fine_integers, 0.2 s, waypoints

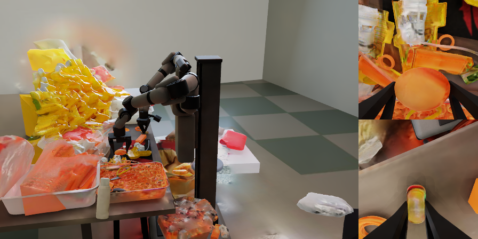R 249 -251 19, 0 -1 -100, 32 95 -1, 19. L 376 215 101, 1 1 -100, -99 -16 -2, 59. Base. Camera 278 1784 833, -11 -93 -34, -99 12 0
24919,-25065,1864,5011,30971,-95,1864,37594,21468,10139,-23864,20220,-114,5867,0,0,0

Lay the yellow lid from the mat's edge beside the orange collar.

24891,-25026,1743,5036,30979,21,3478,38157,18531,9989,-22816,21391,-34,5418,0,0,7
